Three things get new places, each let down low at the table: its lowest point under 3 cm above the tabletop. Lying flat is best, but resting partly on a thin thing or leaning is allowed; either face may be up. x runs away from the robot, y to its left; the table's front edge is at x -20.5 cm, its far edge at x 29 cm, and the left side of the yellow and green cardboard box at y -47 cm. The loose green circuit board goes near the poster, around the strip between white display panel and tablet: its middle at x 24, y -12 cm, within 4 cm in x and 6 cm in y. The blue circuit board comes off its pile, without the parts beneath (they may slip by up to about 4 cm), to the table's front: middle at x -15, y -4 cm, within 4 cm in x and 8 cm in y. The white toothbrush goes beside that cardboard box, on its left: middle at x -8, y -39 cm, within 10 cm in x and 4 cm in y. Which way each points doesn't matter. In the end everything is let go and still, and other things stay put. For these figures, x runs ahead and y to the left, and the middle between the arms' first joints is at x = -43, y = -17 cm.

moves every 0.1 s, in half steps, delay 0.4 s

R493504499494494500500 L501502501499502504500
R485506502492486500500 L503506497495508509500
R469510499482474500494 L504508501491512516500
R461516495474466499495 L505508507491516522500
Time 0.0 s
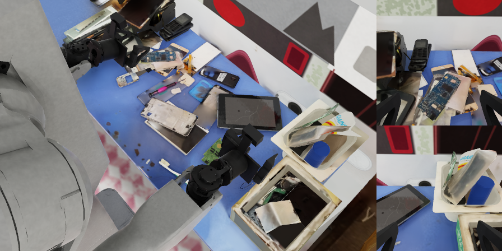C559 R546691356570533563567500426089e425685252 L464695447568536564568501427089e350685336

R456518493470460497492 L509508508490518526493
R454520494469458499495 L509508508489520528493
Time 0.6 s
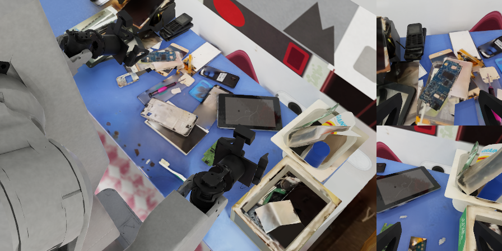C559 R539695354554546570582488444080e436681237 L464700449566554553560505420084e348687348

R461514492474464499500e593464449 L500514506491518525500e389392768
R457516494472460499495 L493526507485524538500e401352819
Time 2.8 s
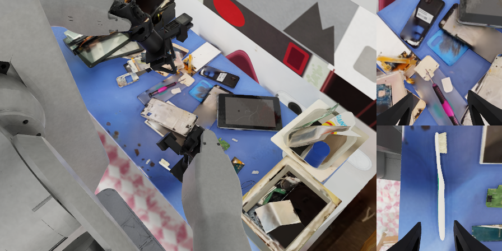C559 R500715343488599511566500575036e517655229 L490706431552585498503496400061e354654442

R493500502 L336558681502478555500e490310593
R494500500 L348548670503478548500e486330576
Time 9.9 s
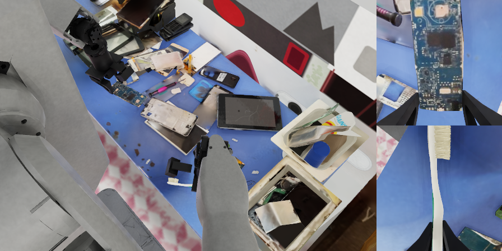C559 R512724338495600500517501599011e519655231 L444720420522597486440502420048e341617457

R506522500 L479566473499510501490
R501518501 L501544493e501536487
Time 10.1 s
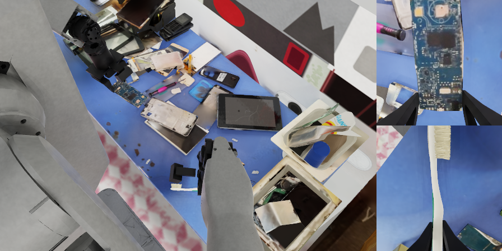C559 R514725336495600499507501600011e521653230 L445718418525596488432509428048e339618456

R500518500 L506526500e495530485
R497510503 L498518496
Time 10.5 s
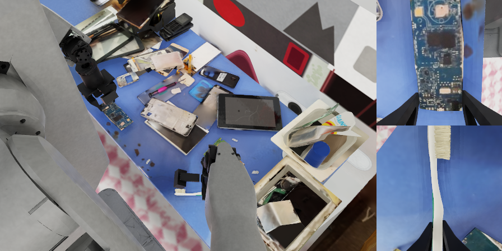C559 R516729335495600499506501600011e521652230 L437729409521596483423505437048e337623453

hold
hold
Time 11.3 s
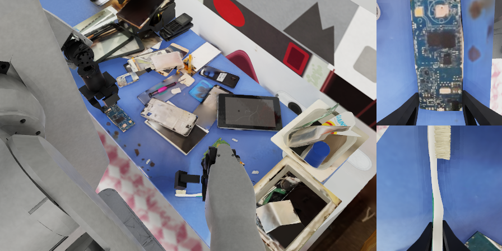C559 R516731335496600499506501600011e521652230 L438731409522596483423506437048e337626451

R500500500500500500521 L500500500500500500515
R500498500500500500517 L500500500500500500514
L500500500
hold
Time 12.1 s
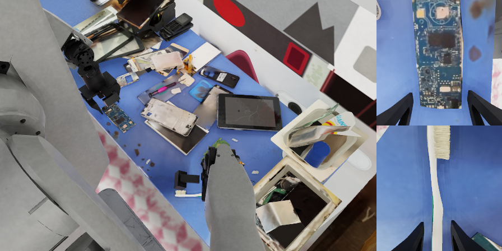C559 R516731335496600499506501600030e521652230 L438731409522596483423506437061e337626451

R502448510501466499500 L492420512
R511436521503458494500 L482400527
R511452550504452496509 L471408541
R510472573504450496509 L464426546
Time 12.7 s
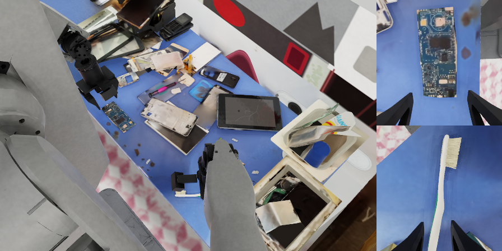C559 R514725336495600498488501599030e523651231 L437721409522596481422506438061e333621452

R506494602505452497510 L489480509
R508494599505452497507e528514592 L499490499
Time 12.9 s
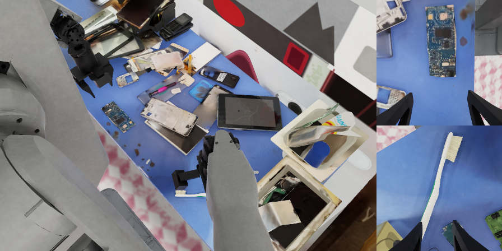C559 R516721340497600498470501596036e526651234 L435712414522596482422507437061e328614451

R507500579503462497508e530502578 L501496496
R510502567503468497505 L501498496
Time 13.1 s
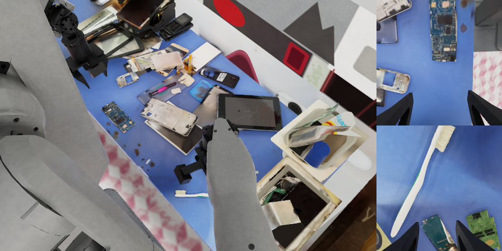C559 R516721348498600498454501589043e527655242 L431708418522596484423507437061e324609450

R515514543503484497500 L501498496
R505526521 L501498496
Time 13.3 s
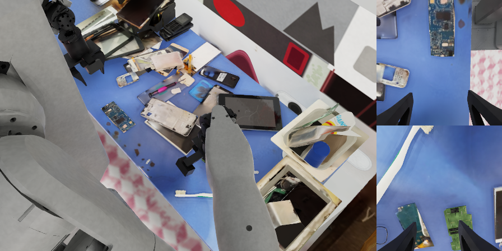C559 R516721357499600499439500579049e528658250 L430707419521596484423506437061e323607449

R499530501e509492508
R496526496e512488505
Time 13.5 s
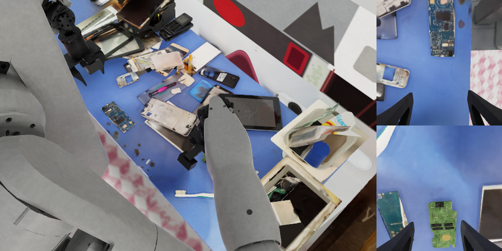C559 R516722363499600499429500571053e530658256 L430707419521596484423506437061e323607449

R503508500
R519490506
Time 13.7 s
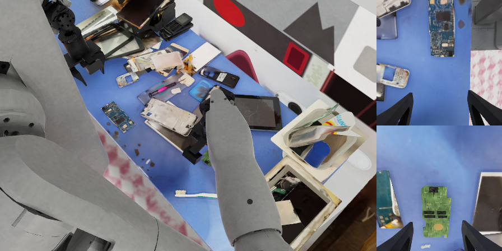C559 R518723368500600501426500567055e531659260 L430707419522596483423506437061e323607449

R514492505
R507498501
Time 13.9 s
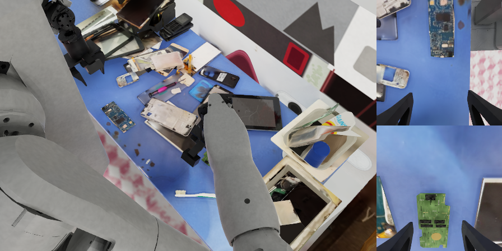C559 R515728367499600500425500566055e531659261 L430707418522596483423506437061e323607449

R506498500
R506498500
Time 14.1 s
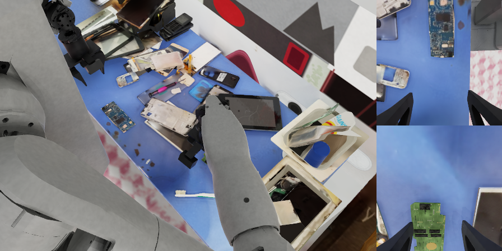C559 R515728367498600500425499566055e532658261 L430707418522596483423506437061e323607449

R506498500
R504498501
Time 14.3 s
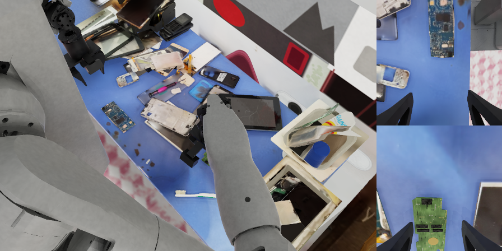C559 R515728368499600500425499567055e532658261 L430707418522596483423506437061e323607449

hold
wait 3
R505508497500502500500
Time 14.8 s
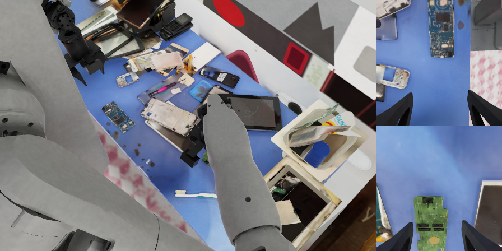C559 R516728368499600500425499567055e532658261 L430707418522596483423506437061e323607449

R512518495500504500500
R511522494
R504520496
R496518496
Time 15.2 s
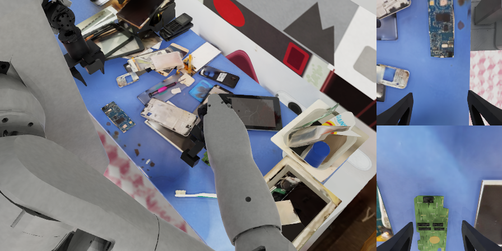C559 R516728368499600500426500567055e532658261 L430707418522596483423506437061e323607449

R491518498e506494503
R493512499e507492504
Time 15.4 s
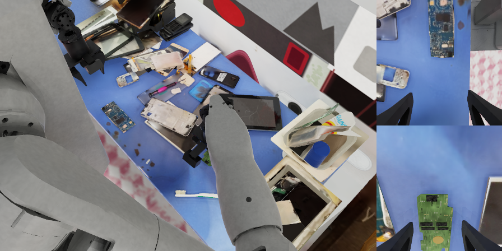C559 R518729368500600500426500568055e532658261 L430707418522596483423506437061e323607449

R494504500
R500500500
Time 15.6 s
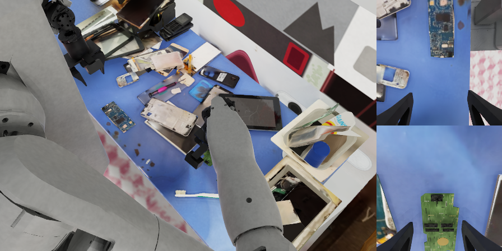C559 R519730367501600500427500568055e532658261 L430707418522596483423506437061e323607449

hold
hold
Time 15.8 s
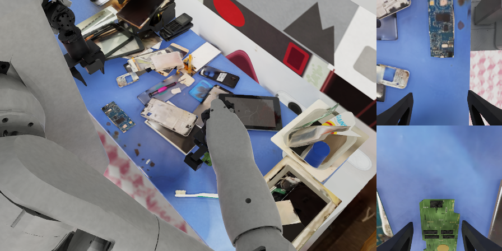C559 R519732367500600500427500568055e532658261 L430707418522596483423506437061e323607449

R497502497
hold
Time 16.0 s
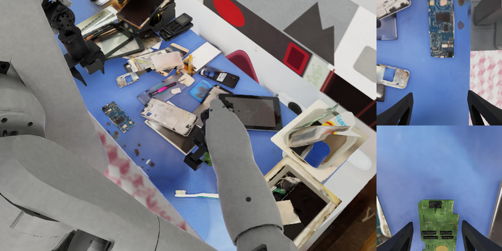C559 R519732367501600500427500568055e533657262 L430707418522596483423506437061e323607449

R499500499500500500460
R499500499500500500460
R497500500500500500460
R499500501500500500460
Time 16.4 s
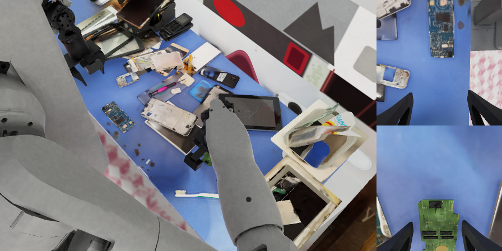C559 R519732367500600500427500568055e533657261 L430707418522596483423506437061e323607449

R499500501500500500460
R499484501
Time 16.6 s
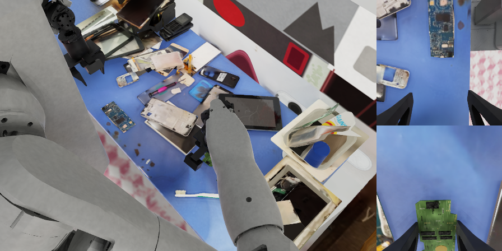C559 R519732367500600500427500568042e533657261 L430707418522596483423506437061e323607449

R499470501
R499460501
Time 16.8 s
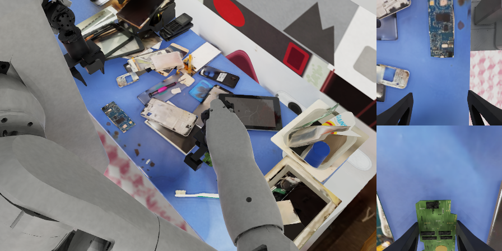C559 R519732367500600500427500568041e533657261 L430707418522596483423506437061e323607449

R507456504
R509470505
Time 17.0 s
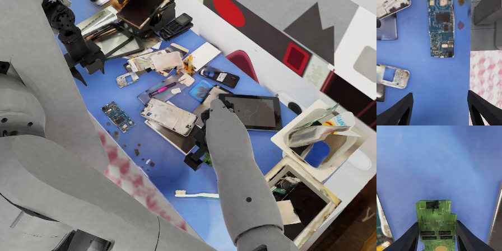C559 R518732367500600500427500568041e533657261 L430707418522596483423506437061e323607449

R507488504
hold
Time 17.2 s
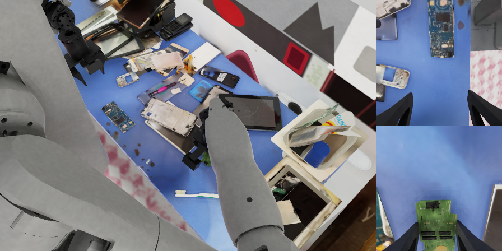C559 R517730366499600499427500568041e533657261 L430707418522596483423506437061e323607449

hold
hold
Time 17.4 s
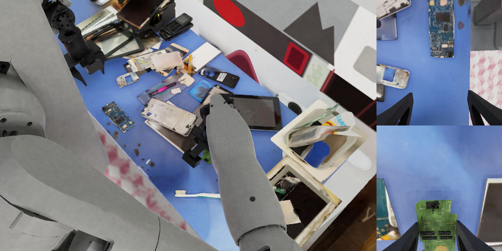C559 R518726367499600500427500568041e534656261 L430707418522596483423506437061e323607449

R504492520500510500490
R508486539500520500490
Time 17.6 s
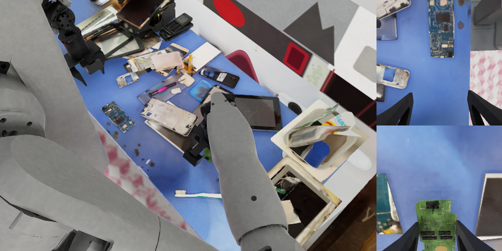C559 R518725367500600500427500568041e535655261 L430707418522596483423506437061e323607449

R514476574501532499490
R512466604503540500490
R510468621504544501490
R511476623504546501490e498512611
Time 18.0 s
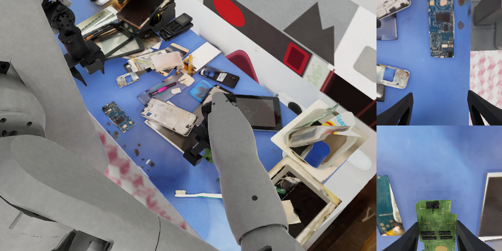C559 R519725367500600499430501572041e535655262 L430707418522596483423506437061e323607449

R511488620503546500490e495504614
R515488621501546499490
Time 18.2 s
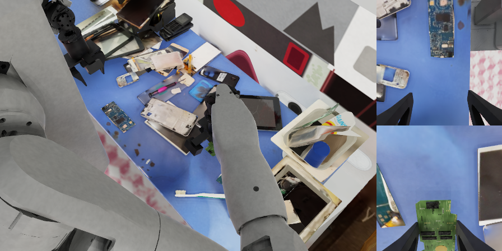C559 R521723374501600498440502580041e534657268 L430707418522596483423506437061e323607449

R513488624503546500490
R508492623501546501490
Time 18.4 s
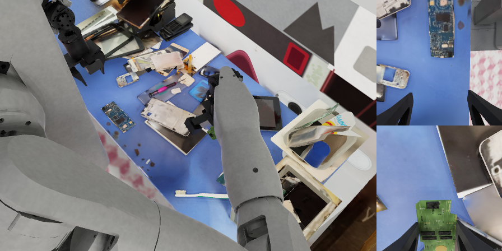C559 R523720385500600499455501589041e533660278 L430707418522596483423506437061e323607449

R508494623501546501490e477488619
R511494623503546500490e479478620
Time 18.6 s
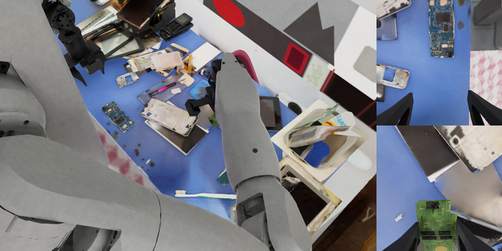C559 R525720395500600499471501596041e533660288 L430707418522596483423506437061e323607449

R517486625501546499490
R514484625501546499490
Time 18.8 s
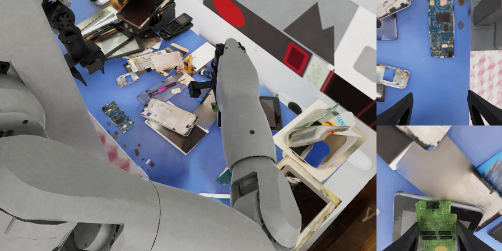C559 R527720406500600499488501599041e530661299 L430707418522596483423506437061e323607449

R510490627503548500490
R507492630503550500490
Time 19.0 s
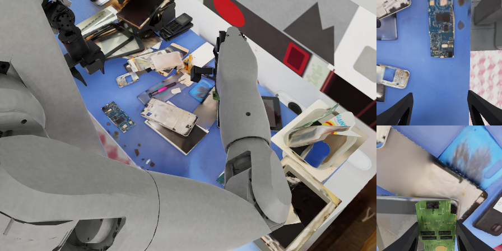C559 R528721417500600499505501600041e528661309 L430707418522596483423506437061e323607449

R507496619501546501490e438452630
R506498610500544500490e434444628
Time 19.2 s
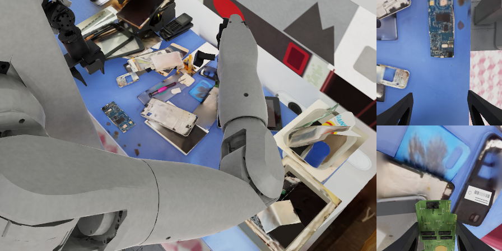C559 R531720427500600499521501598041e525659320 L430707418522596483423506437061e323607449

R502514576500528500490e443460594
R493532547500512500490e453478562
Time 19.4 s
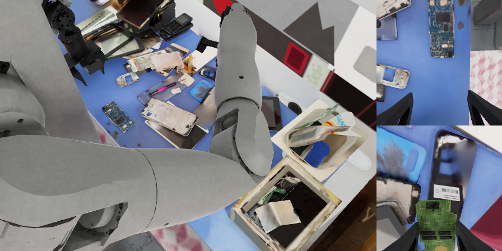C559 R533720438500600499536501593041e520657331 L430707418522596483423506437061e323607449

R500500500500500500490
R500500500500500500490
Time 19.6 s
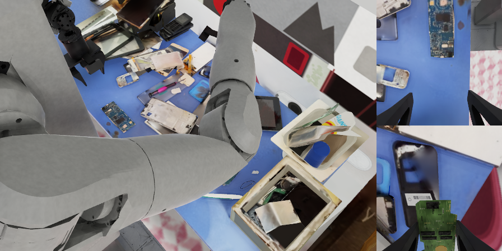C559 R534721447500600499550501587041e516654341 L430707418522596483423506437061e323607449

R503498497
R511506502
